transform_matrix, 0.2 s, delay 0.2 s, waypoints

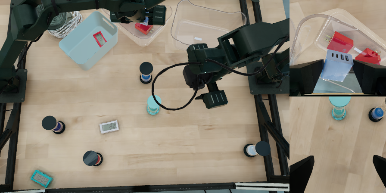R -69 -170 172, -7 33 -94, 97 23 1, 79. L 213 -21 97, 38 -21 -90, 19 97 -15, 54. Camera -308 -4 909, 27 -2 -96, -4 -100 1
right matrix: -0.217 0.974 -0.071 -0.069 0.916 0.228 0.331 -0.170 0.339 0.007 -0.941 0.172; gripper: 0.079
left matrix: -0.905 0.188 0.382 0.213 0.113 0.971 -0.209 -0.021 -0.410 -0.146 -0.900 0.097; gripper: 0.054

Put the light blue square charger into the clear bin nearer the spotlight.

right matrix: -0.222 0.972 -0.070 -0.069 0.915 0.233 0.330 -0.171 0.337 0.009 -0.941 0.172
left matrix: -0.906 0.186 0.379 0.217 0.110 0.971 -0.212 -0.023 -0.408 -0.151 -0.901 0.073; gripper: 0.012
